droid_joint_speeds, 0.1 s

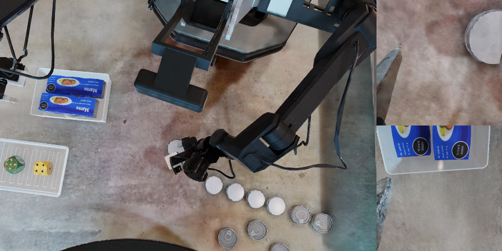R joints -40 121 -102 40 42 -135, 327 -523 204, -5 29 -95, 99 17 0, 93. L joints -30 138 -93 -25 10 37, 372 38 74, 27 -30 -92, -76 -66 0, 89. Camera 434 66 1144, -16 -5 -99, -32 95 0

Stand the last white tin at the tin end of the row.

[0.00, 0.00, 0.00, 0.00, 0.00, 0.00, 0.08, -0.10, 0.11, -0.04, -0.04, 0.10, -0.03, 0.10]
